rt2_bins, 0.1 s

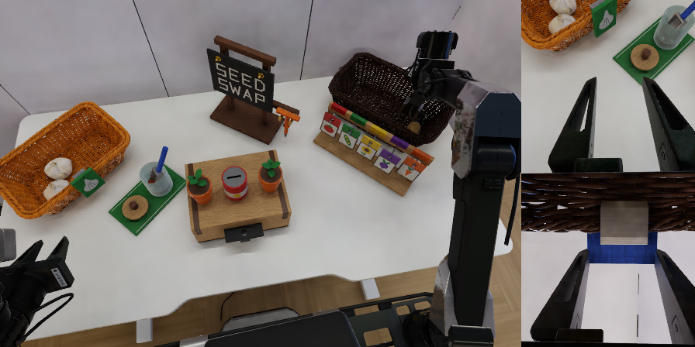R 570 -547 125, 55 -61 -57, 74 67 0, 54. L 254 328 214, 85 -1 -53, -1 -100 1, 39. Camera 45 7 757, 46 -9 -89, -18 -98 0

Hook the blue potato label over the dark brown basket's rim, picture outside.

0 128 128 129 127 126 127 223 128 128 128 128 128 128 152
